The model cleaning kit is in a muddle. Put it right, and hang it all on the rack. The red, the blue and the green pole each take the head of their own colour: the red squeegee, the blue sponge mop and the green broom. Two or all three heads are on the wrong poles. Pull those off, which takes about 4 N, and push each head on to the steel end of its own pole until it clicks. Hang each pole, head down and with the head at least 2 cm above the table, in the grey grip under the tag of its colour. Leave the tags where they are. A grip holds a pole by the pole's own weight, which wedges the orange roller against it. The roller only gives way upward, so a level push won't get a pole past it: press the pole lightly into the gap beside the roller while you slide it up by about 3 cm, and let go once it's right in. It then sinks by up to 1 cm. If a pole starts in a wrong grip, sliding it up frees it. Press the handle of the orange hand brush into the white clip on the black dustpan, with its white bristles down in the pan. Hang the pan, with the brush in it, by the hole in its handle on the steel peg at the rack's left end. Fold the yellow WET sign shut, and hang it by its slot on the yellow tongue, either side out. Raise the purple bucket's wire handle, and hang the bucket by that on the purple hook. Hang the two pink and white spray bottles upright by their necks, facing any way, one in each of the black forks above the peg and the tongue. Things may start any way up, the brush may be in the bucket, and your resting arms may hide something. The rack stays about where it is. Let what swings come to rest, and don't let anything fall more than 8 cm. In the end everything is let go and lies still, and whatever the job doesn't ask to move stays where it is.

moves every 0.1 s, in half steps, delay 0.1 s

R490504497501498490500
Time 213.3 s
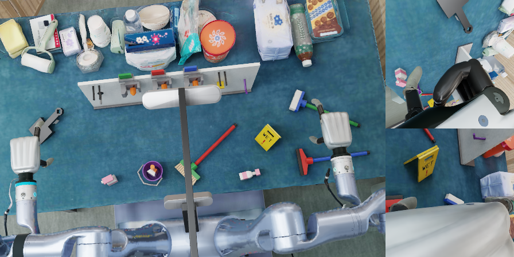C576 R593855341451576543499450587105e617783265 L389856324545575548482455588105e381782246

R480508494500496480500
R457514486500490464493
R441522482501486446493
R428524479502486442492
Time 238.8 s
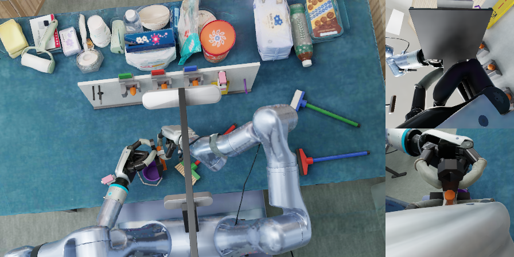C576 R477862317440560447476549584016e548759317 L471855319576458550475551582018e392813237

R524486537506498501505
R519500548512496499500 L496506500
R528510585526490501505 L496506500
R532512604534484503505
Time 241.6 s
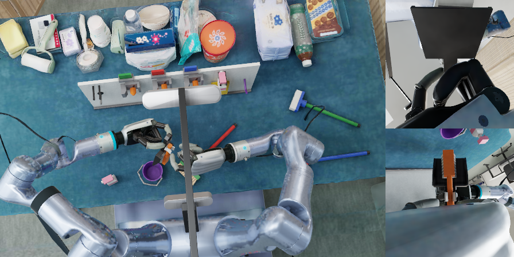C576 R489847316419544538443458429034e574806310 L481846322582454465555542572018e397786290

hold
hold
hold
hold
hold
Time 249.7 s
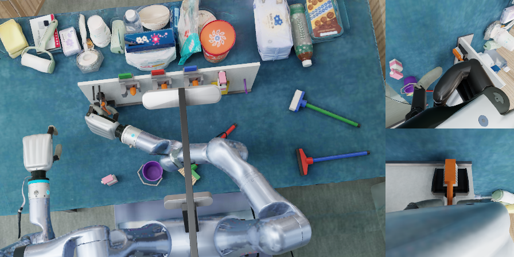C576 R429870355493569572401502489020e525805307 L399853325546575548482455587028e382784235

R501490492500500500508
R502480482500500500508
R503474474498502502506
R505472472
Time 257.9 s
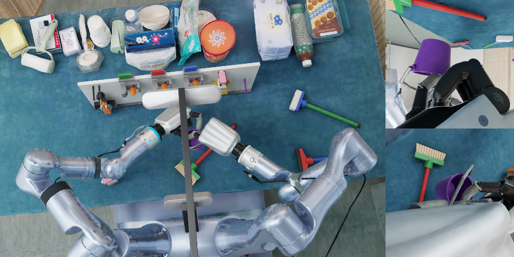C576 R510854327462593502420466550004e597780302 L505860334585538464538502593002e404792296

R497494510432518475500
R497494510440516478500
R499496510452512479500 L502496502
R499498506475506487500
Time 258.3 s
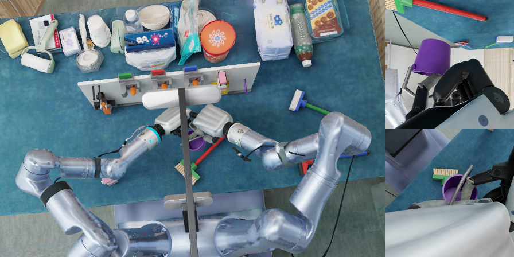C576 R508853328474589462426506567004e585753307 L505861334585538464538502592002e404792296

R502500502494502495500
hold
hold
hold
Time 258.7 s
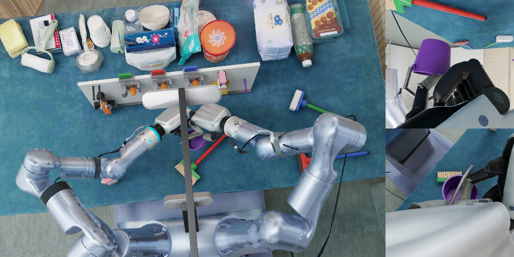C576 R508853329476587457427513567004e580748306 L505860334585538464538502593002e404792296

L500500500500500500514
L500500500500500500514
L500500500500500500507
L494508501
L494508501
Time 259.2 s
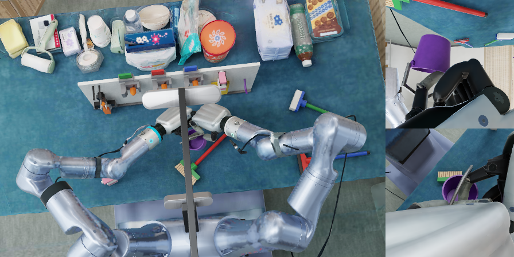C576 R509853329476587457428514568004e580748306 L506859334586537464538501592009e404792296

L496506502
L496504502
L487496505500500502507
L477488508500500502507
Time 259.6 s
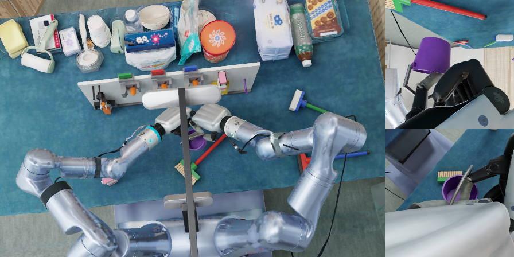C576 R509853329476587457428514568004e580748306 L505860334585538464538502592010e404792295

L466478515502498500507
L460474516502500500506
R520498502 L462492500509502507506
R540498502500504502500 L463508484519504514505
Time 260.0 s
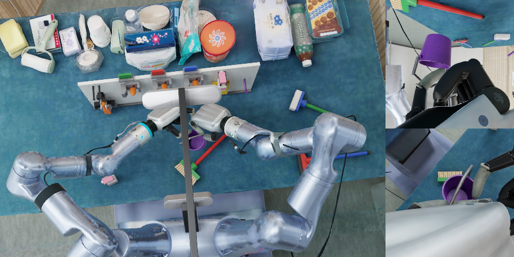C576 R509853329476587456427514567004e582748305 L499857336585540465538500592016e399788292

R580498506500510504500 L446526454532506525509
R606498507500514504500 L424536438547508535508
R612514529499528506500 L415542425549508537510
R602528548501540510500 L411544423550508539508
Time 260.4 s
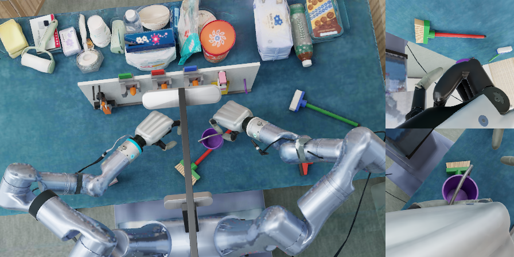C576 R526853330469585458434512574004e597752296 L486862327571566475546483587024e393790284

R586546569501558514500 L411546421550508539511
R572556584500570518500 L411548421550508539509
R565560589498572520500 L413550427550508541510
R566560585498570520500 L416550431548508543507
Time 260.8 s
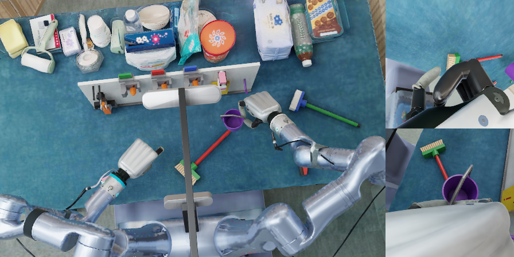C576 R543863346445581477469506595004e605763292 L468871312545589504561466571035e387798267

R548544563498552516500 L429546449547506549507
R532532539499534510500 L439542462545502553506
R514514520499516506500 L451538469543500553506
R503504506 L453538471543502553505
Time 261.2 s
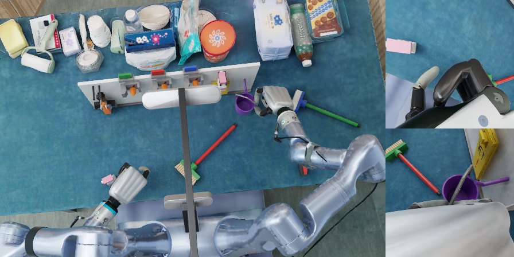C576 R551871357434575496501506600004e605775295 L453879302510593536577470556040e388807251

L455538471543502553506
L452538473545500555505
L454538475543500553506
L454536479541502550505
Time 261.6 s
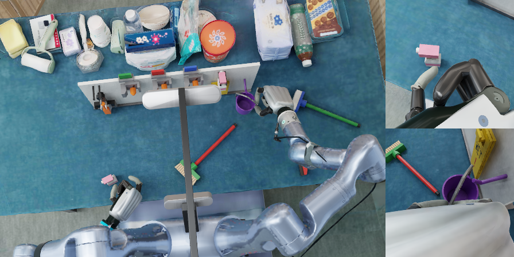C576 R551871358433574497502506600004e605775295 L444886297479576562587485548044e394817239

L465526484530502537505
L477518490521500526500
L490506497511500513500
hold
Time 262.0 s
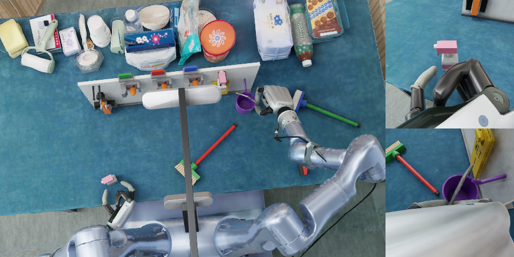C576 R552871358433574497502506600004e605775295 L437891294461551577589500545047e406827233

hold
hold
hold
R499496506498502498500
R499494512498506496500
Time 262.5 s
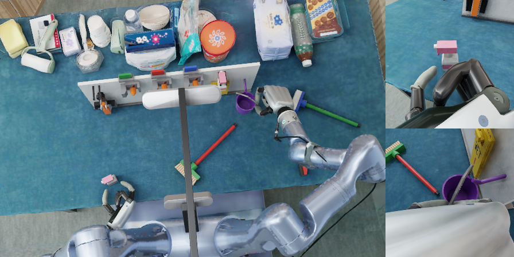C576 R552871358433574497503506600004e604775295 L437891294461550577589500545047e406828233

R496494522
R497498526
R497506526
R494512521
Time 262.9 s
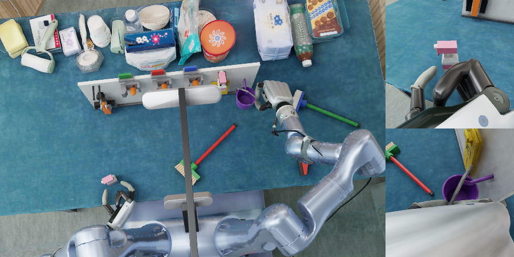C576 R551871362434575499505506600004e602774298 L437891294461550577589500545047e406828233

R495516514
R497518506
R498510502
R498504498
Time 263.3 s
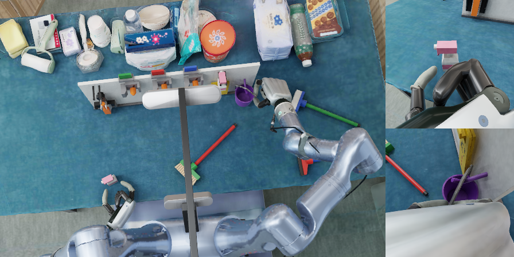C576 R551873365434575499505506600004e601777300 L437891294461550577589500545047e406828233

hold
hold
R500500500500498500517 L497506508
R500500500500498500517 L492512515
R500500500500500500508 L489516525502500500496
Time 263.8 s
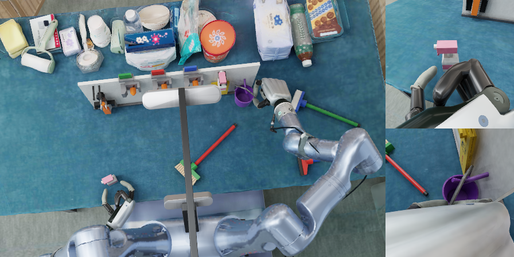C576 R551874365434575498505507600008e601777300 L436892295461550577590501544047e407828233

L487518531
R508492501500500500508 L490512523502498500493
R516482500500500500508 L494506516500498500494
R526470501500500500506 L499502508500500498460
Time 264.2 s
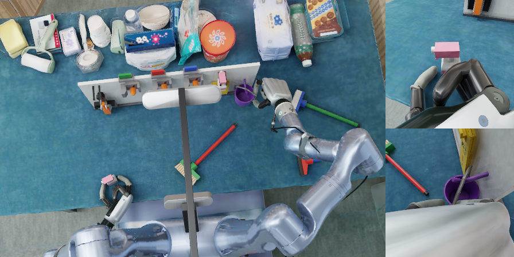C576 R551873365434575498505507600014e601777300 L434895299461549578589501545046e410831236

R530466501 L500502504500500498460
R519474492507496491505 L500500500500500500475
R504486482514492483505 L502500500500500500475
R484492460520484476506 L500500500500500500475
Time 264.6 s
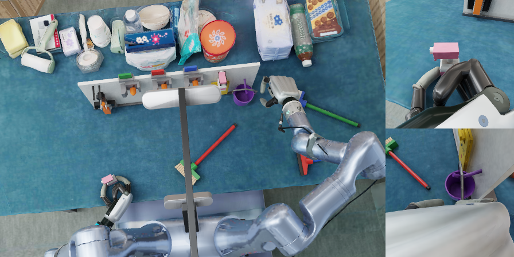C576 R556867364438578500503503600017e603772296 L434895300461550578590500545031e410831236

R477492447529476469506
R450514435518468478507 L500490500
R433534431505464486506 L502480500
R417548427499458492506 L498458518500504498490
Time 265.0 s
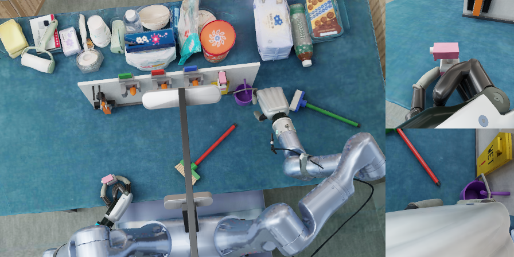C576 R549868353453588501482489598020e603777297 L434894300461549578589500545031e407829237

R409554427495456493506 L497442534500508498490
R407556426493454491507 L491428565500512500490
R407556426493454493506 L491424588500516500490
R411554429495456493506 L490418600500520500490
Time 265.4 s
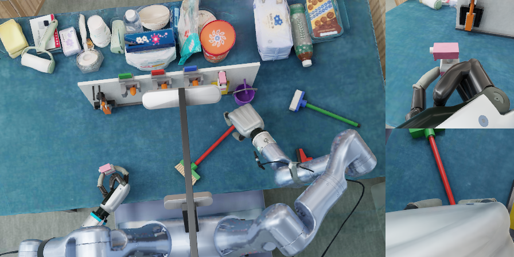C576 R530879338461591484452494588024e599786301 L433882310467550580592500538031e395818244

R414554431495458493505 L490418600500522500490
R435538447494470495505 L488418603502520502490
R457526464496480496505 L490418603504520502490
R481514484500490498500 L492420600504520502490
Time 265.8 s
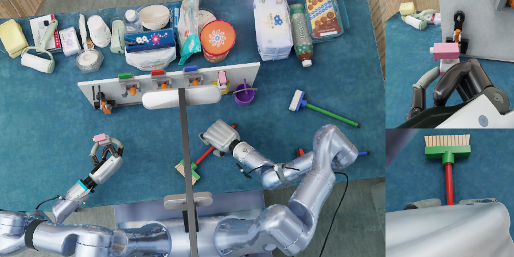C576 R515888326470591473432499573027e591792306 L431867330480551583597499524031e387802261

R495506493 L490422596504520502490
L491440571504514502490
L493458550504510504490
L498482522
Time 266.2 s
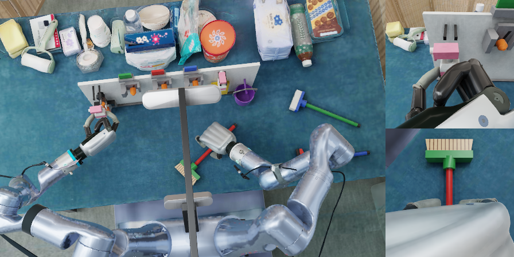C576 R514889325471592472429499571027e589794307 L430854347489551586599499513031e387791273

L497490508
hold
hold
R498510498 L499496508502500500490
R494520495 L496496516
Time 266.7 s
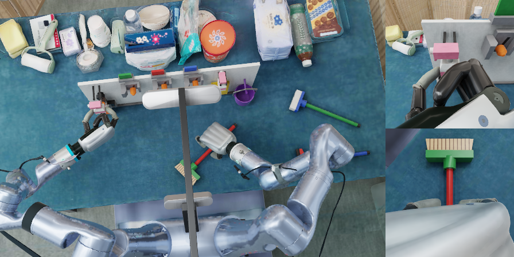C576 R514890325471592472429499571027e589794307 L430852349490550586599500511031e388790275

R491528489498500500495 L497496526
R489534489500500500495 L499498530
R493526491500500500492 L499498532
R494516495500500500494 L497500530
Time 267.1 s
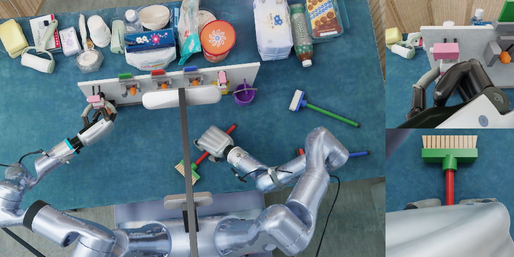C576 R512895323471591471429500571026e588799306 L429852354490550586599500511031e389791277

R498506500500500500480 L498504524
R498502500500500500482 L500508516
R500500500500500500495 L501504506
R500500500500500500495
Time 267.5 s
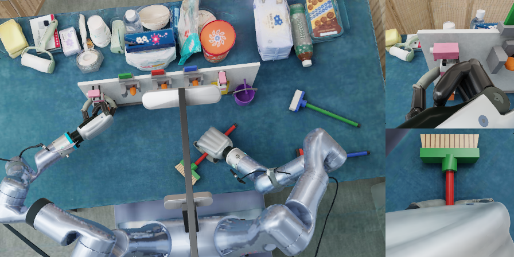C576 R512897322471591471429500571011e587801306 L428853358490550586599500511031e390793279

R500500500500500500495
hold
R500490500 L502500502502500498516
R500478500 L502500502502500498516
R508458503514494497495 L500500500500500500512
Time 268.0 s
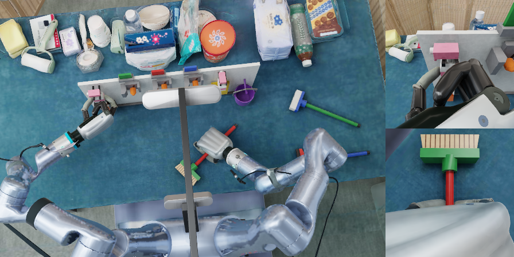C576 R512896322472591471429501571010e588800306 L429853358491549587599500511032e390793279

R516444504526488497495
R530442499543480494495 L499494488500500500508
R542444498559474492495 L502490476500500500508
R547444495563470492495 L503484466500500500505
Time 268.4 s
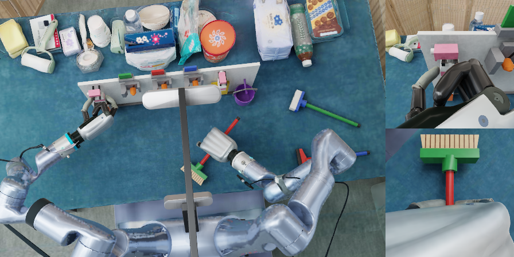C576 R516885322478597492421487560010e592797303 L429851357491549587599499511038e390792278

R547444497565468492495 L502482462
R548444499565470492495 L517494470488500499500
R547444495565470490495 L532508481478500496500
R543452492565468488495 L569520477461498490500
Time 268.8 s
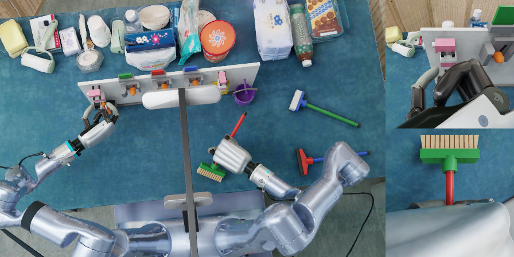C576 R525875321481594529410472534010e599798296 L430849351490551585599499512039e387787275

R537458490565466488495 L594528469447496487500
R522478484562464484495 L612530461439498486500
R506496477560464482495 L614532461435498485500
R497508474556464479495 L619532460435498485500
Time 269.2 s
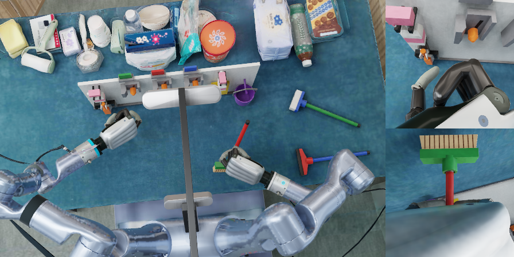C576 R533868319478569568403477492010e602801291 L450856345495582556598494517039e391775282

R495512473554464479495 L618530462437498486500
R496510480540474484495 L617530459439498486500
R495506485525484490495 L616532461439500486500
R497502494513492495495 L618534462437500484500
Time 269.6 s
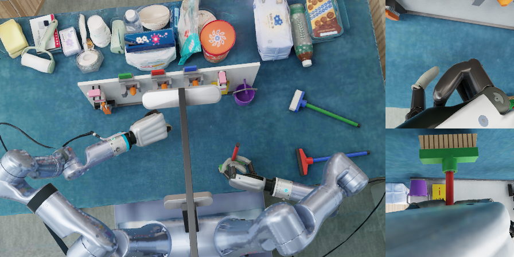C576 R532870315470548582405497468010e601805291 L470862338504598518597492524039e398770291

L616534469441500486500
L614536469441500488500
L612536469443500488500
L610540469443500488500
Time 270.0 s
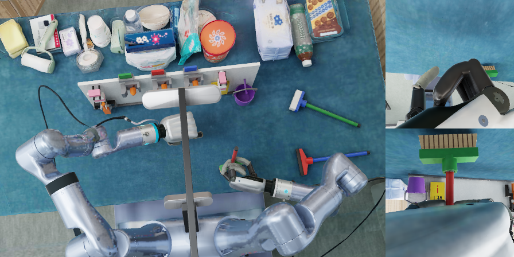C576 R532870314468545584407500464010e600806291 L495868329517593469595493531039e414772304

L610540469443500486500
L605540470447500487500
L603540470449500487500
L577532478463502490500
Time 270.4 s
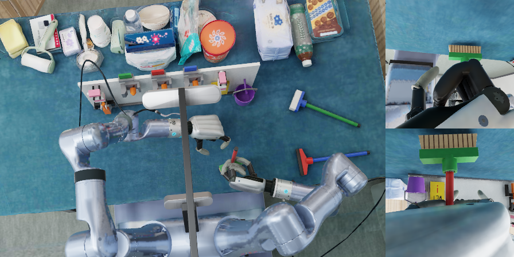C576 R532870314468544584407501464010e600806291 L521876322530563428593499537039e439784311

L550526483479504494500
L523514494492502497500
L506506497
hold
